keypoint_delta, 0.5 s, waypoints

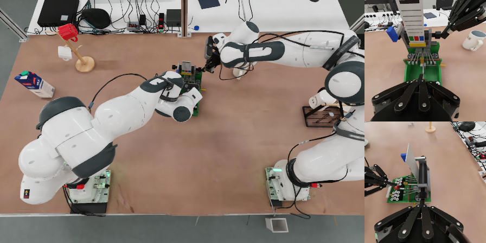R 116 892 648, -48 87 5, 12 1 99, 1. L 18 944 518, 8 74 67, 99 0 -12, 0. Camera 1054, -1 94 35, 100 1 0

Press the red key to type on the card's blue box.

R501499500499500505498500496 L499516496504500499495500500
